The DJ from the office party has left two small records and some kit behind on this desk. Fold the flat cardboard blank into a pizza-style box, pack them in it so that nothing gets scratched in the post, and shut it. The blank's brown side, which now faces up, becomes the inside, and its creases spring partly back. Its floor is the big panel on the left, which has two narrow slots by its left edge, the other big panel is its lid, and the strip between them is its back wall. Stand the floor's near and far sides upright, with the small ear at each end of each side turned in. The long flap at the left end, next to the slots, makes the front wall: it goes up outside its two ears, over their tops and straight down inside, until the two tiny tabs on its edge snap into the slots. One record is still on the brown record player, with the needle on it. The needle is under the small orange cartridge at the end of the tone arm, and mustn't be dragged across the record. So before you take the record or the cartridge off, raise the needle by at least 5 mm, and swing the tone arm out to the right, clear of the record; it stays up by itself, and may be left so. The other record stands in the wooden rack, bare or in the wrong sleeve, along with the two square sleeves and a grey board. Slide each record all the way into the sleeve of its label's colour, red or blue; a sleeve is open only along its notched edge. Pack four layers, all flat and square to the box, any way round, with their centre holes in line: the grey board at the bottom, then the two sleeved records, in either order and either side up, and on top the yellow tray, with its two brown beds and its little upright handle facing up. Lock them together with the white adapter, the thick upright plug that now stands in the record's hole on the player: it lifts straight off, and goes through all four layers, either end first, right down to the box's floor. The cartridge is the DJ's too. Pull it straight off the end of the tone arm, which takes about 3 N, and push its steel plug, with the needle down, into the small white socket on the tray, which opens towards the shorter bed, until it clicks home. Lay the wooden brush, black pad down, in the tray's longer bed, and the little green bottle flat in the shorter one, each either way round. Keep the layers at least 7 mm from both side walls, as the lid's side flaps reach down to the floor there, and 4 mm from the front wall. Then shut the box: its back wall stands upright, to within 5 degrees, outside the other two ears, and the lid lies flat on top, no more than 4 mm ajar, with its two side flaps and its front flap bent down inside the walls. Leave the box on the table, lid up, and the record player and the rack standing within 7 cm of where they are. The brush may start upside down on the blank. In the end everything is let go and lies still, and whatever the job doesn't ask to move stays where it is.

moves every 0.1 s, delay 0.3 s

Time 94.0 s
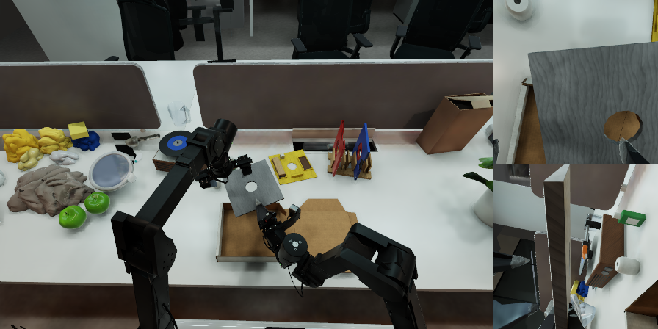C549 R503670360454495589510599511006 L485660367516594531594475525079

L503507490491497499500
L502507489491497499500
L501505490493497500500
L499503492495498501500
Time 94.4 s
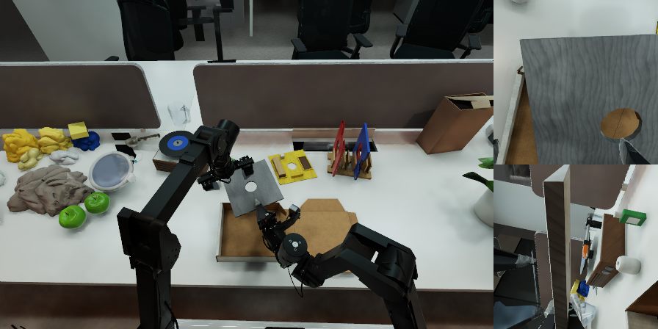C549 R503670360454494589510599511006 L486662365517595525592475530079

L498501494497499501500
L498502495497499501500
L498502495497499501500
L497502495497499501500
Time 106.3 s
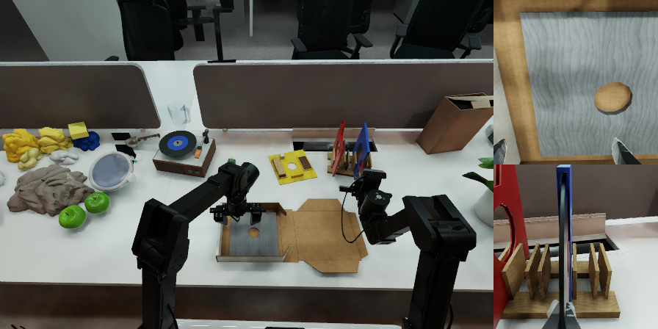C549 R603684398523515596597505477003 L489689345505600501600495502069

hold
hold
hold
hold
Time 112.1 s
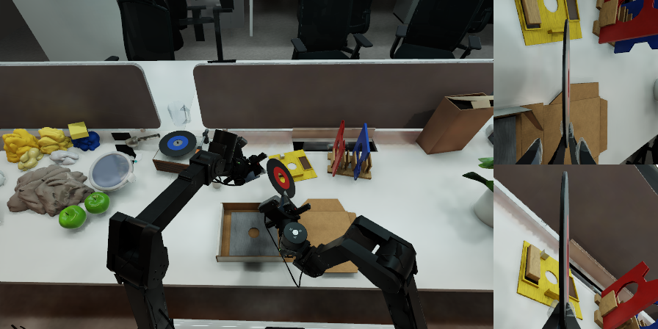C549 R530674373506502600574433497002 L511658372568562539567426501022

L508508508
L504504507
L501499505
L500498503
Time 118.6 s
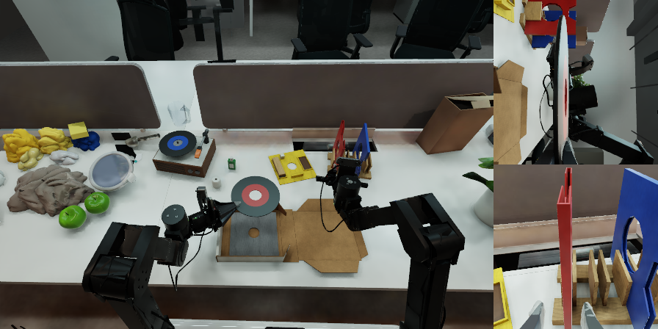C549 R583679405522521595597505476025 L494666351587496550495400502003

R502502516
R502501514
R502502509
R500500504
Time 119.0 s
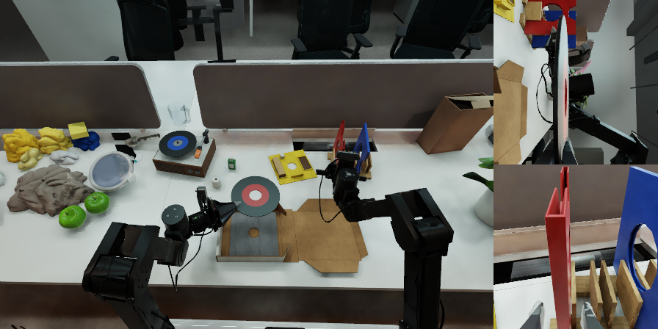C549 R586681414523520595597505475025 L494666351587496550495400502003

hold
R500499501500500500474
R500499500500500500474
R500499500500500500486
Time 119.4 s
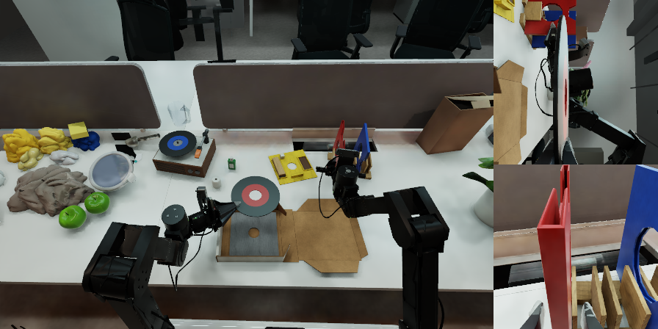C549 R586681417523521595597505475025 L494666351587496550495400502003

R500499500500500500493
R500499500500500500493
R500500500500500500493
R497486488
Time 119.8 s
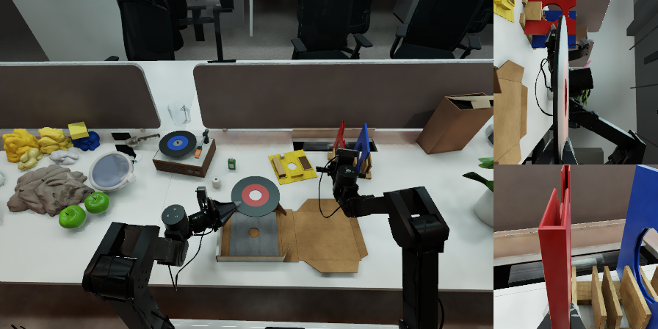C549 R586681417523521595597505475008 L494666351587496550495400502003

R495473477
R492474467
R493481464
R492491464
R493489464
R493486464503501501493
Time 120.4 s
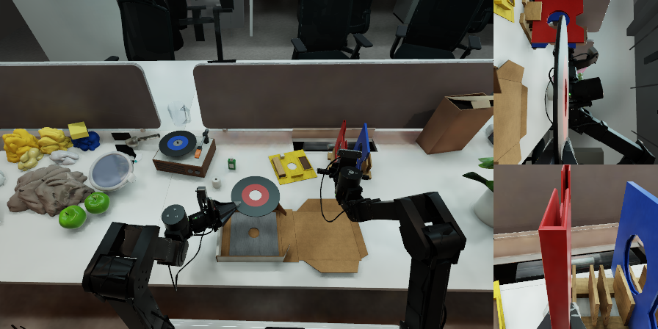C549 R584675408522522595597504476008 L494666351587496550495400502003

R493487464503501502493
R488490465503501502493
R484492466503501502493
R481493467
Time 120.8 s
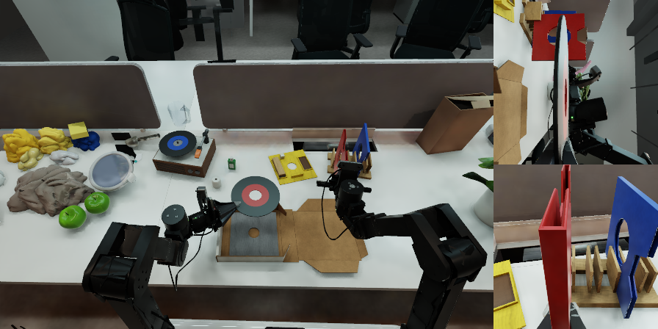C549 R581674394522523595597503477008 L494666351587496550495400502003

R486492478503499494493
R490492488505497486493
R492492494505495481493
R491493495505495479493
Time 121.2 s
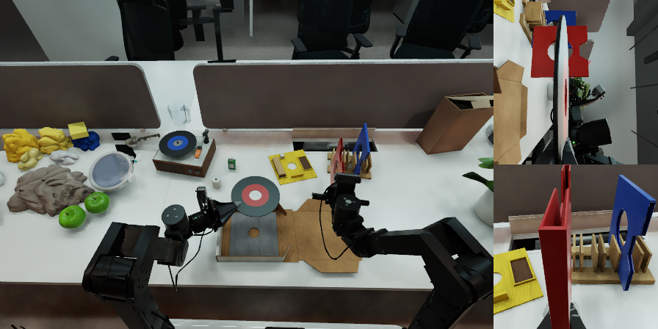C549 R574672381521522595598502478008 L494666351587496550495400502003

R489493495505494479493
R488494495505493479493
R488493496505493479493
R487493496505493479493
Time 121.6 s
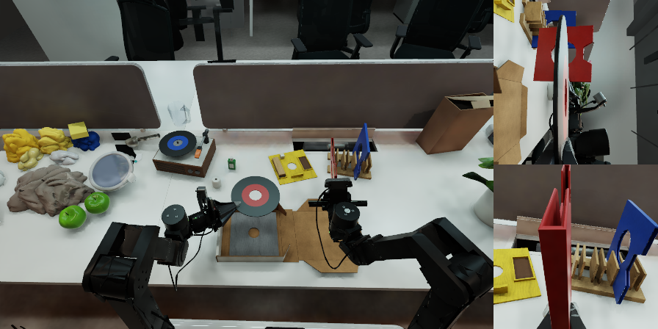C549 R571670379519514597597481484008 L494666351587496550495400502003

R486494496505492479493
R486494496505492479493
R487495496505492479493
R487494496505493480493
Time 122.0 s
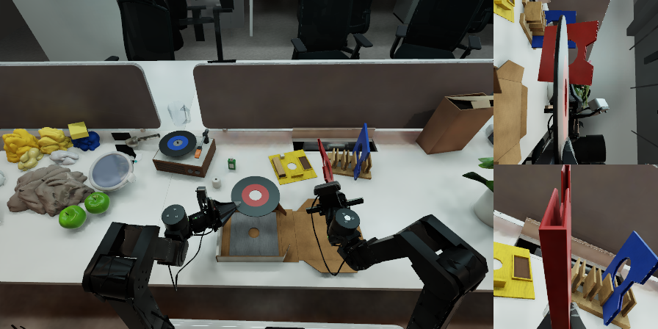C549 R566669378512506599590457492008 L494666351587496550495400502003

R487494495505493480493
R486495495505492479493
R486495495504492479493
R486495495504492479493
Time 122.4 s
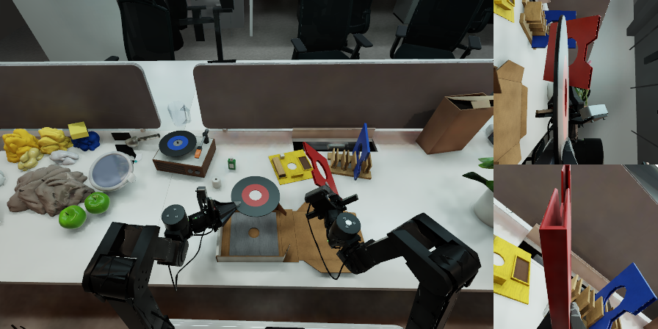C549 R562667377503500600576435498008 L494666351587496550495400502003

R487495495505493479493
R486495495505492479493
R486494495505492480493
R486494494505492480493
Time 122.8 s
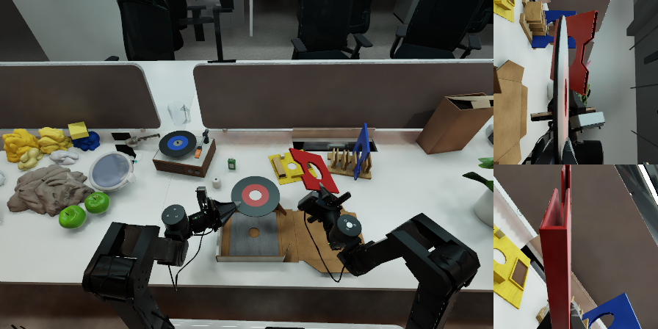C549 R557666376493497600556417502008 L494666351587496550495400502003

R491496496503495487493
R492497496503496488493
R493497496503496488493
R492497495503495487493
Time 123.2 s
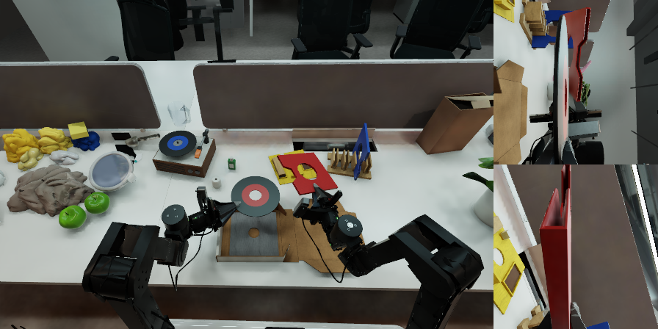C549 R552665374482496598535406503008 L494666351587496550495400502003

R492497495503495487493
R492498495503495487493
R491498495503495487493
R494498496502496491493
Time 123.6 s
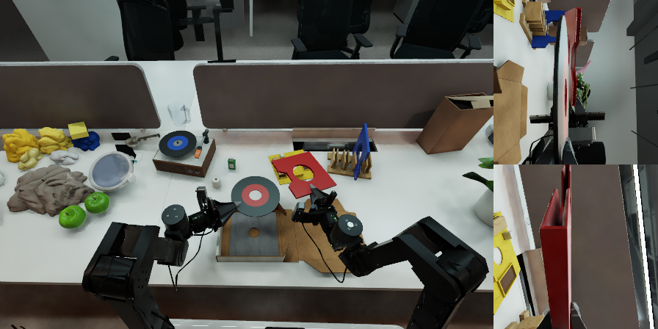C549 R549664373477497597519402502008 L494666351587496550495400502003

R497498497502498496493
R499498498
R500497499
R500496499
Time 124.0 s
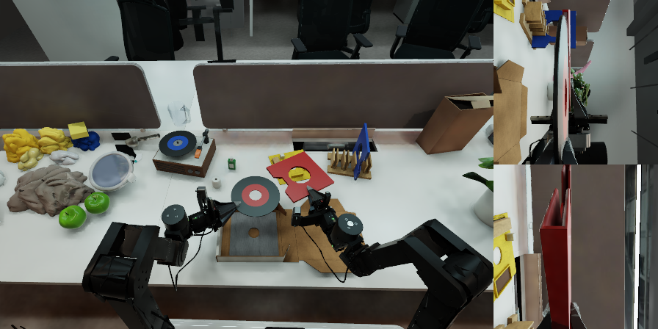C549 R546665372471499596506400501008 L494666351587496550495400502003

R499497499
R500497499
R500498500
hold
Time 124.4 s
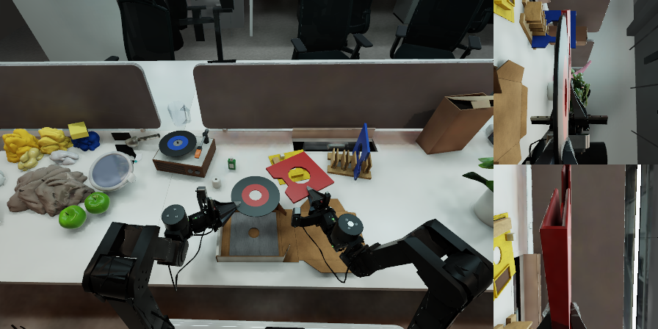C549 R546664372471499596505400500008 L494666351587496550495400502003

hold
L502500502501502500498
L505500504501505501498
L507499504501504501498
L508500503
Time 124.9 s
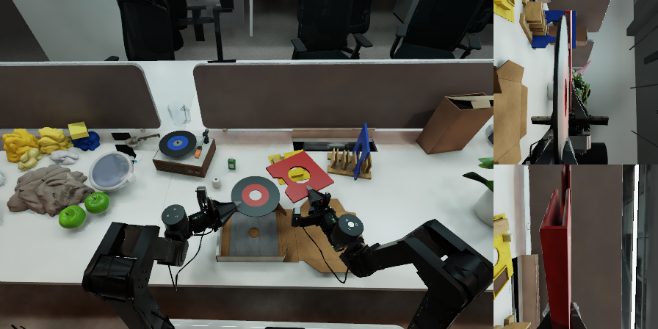C549 R546664372471498596506400499008 L494666351587496550495400502003

L506502502
L503502502
hold
hold
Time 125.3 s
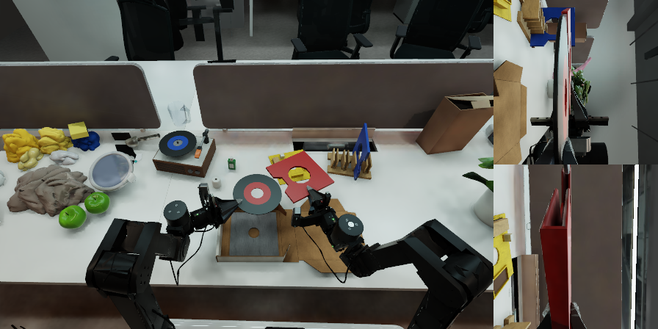C549 R546664372471498596506400499008 L496666353588496547495400501003

hold
hold
hold
hold
hold
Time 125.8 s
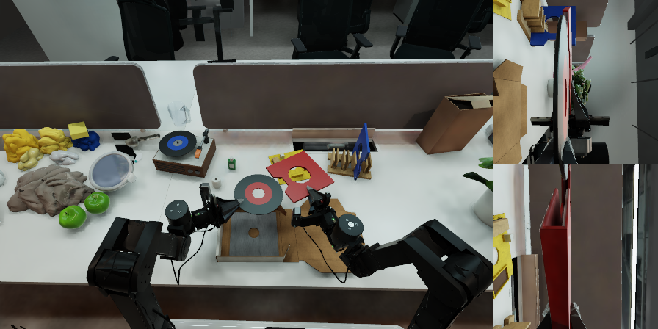C549 R546664372471498596506400499008 L496666353588496547495400501003

hold
L502499501
L504499502
L506500503
L506501503
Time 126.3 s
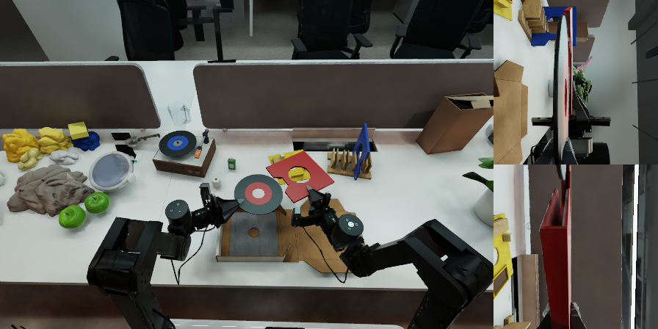C549 R546664372471498596506400499008 L496666353588497547496400501003

L506500503
L505500503
L503500502
hold
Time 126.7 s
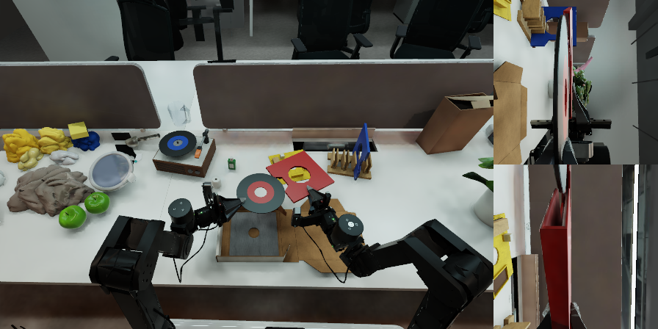C549 R546664372471498596506400499008 L498666354588497547496400501003

hold
hold
hold
L507500504
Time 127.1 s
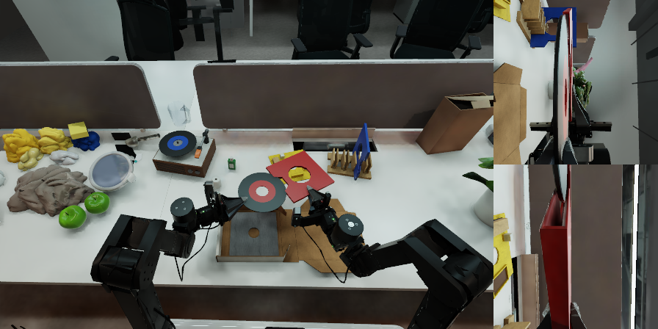C549 R546664372471498596506400499008 L499666355588497547496400501003

L514500508
L523500512
L527500515
L529500516499500500498
L529500517
L529500517
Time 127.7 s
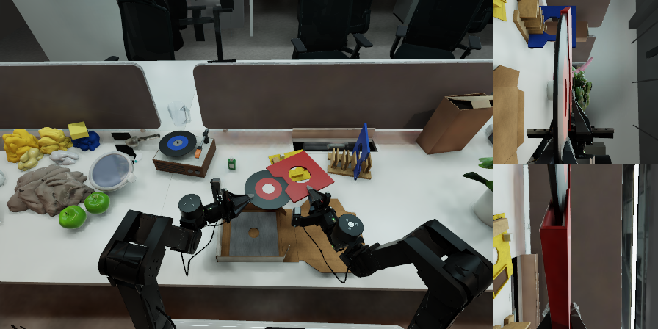C549 R546664372471498596506400499008 L506666358588497546496400501003

L528500516500500500498
L517500511
L514499509
L515499508
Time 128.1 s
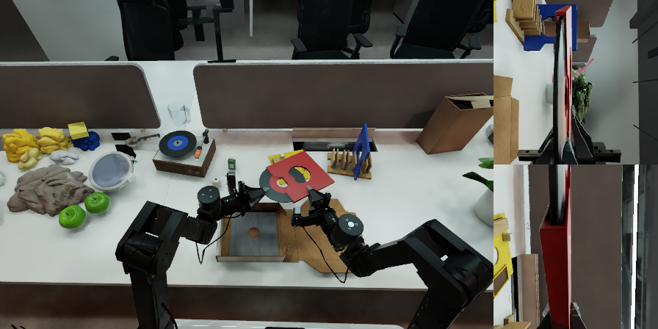C549 R546664372471498596506400499008 L517667364589497546496400502003

L515499509
L513500507
L510500506
L508499505
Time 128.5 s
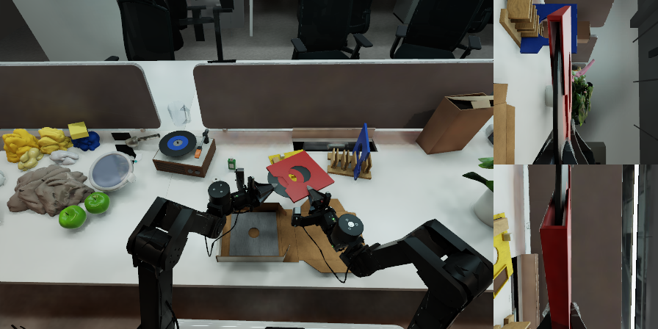C549 R546664372471498596506400499008 L524667368589497545496400502003

L507499505
L507499504
L506499503
L505499503
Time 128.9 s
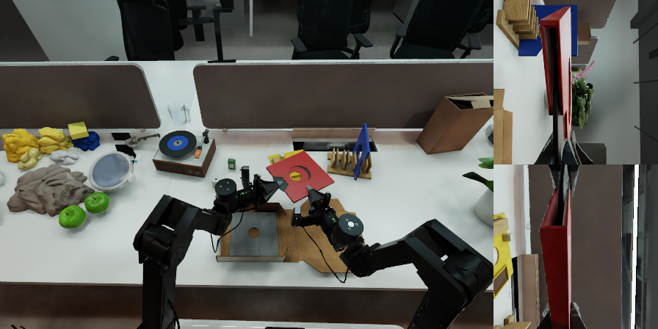C549 R546664372471498596506400499008 L528667370589497546496400502003

L505499503
L504499502
hold
hold
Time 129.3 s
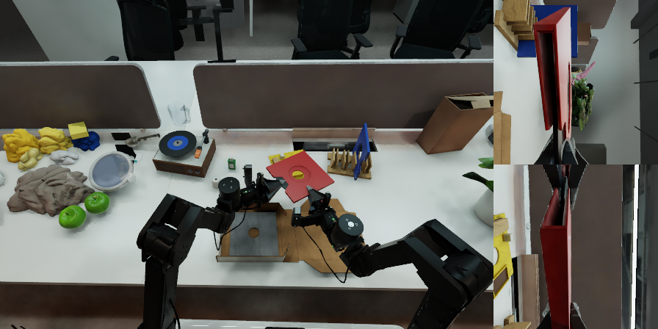C549 R546664372471498596506400499008 L530667371589497546496400502003

hold
L500499501500501500514
L500499500500501500514
L500500500500501500510
hold
